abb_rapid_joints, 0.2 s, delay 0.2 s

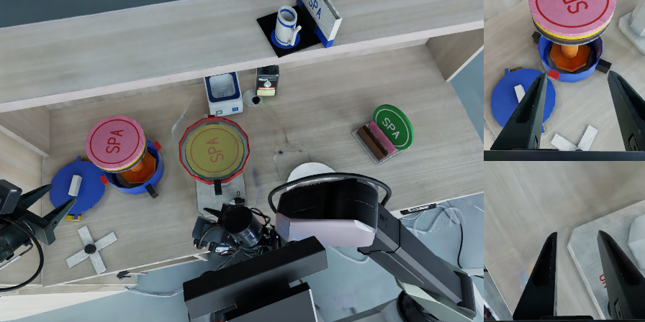R joints 55 134 -40 -73 -19 -27, 296 37 64, 64 54 -54, 75 -59 29, 31. L joints 9 92 -43 -22 -46 33, 392 278 222, 62 -61 -50, -71 -70 -1, 50. Camera 140 0 792, 34 -12 -93, -32 -95 0
T_ROB_R: MoveAbsJ [55.0,134.4,-39.6,-73.1,-19.0,-26.7], vmax, fine, tool0;
T_ROB_R: g_MoveTo 31.3;
T_ROB_L: MoveAbsJ [9.4,92.1,-43.1,-22.3,-46.1,32.7], vmax, fine, tool0;
T_ROB_L: g_MoveTo 50.2;

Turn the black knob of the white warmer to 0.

T_ROB_R: MoveAbsJ [44.0,123.3,-27.9,-71.2,4.2,-29.0], vmax, fine, tool0;
T_ROB_R: g_MoveTo 25.9;
T_ROB_L: g_MoveTo 51.2;
